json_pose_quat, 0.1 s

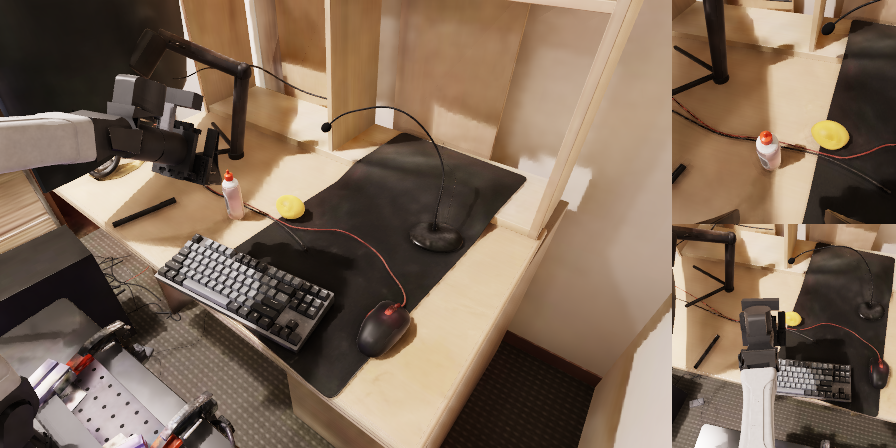R 462 128 191, 78 20 -59, 23 -97 -1, 73. Camera 78 -477 628, 62 45 -65, 58 -81 -1
{"arm": {"position": [0.462, 0.128, 0.191], "rotation": [0.059, -0.885, -0.101, -0.450], "gripper": 0.073}}

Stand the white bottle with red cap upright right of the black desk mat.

{"arm": {"position": [0.505, 0.158, 0.169], "rotation": [0.072, -0.866, -0.127, -0.479]}}
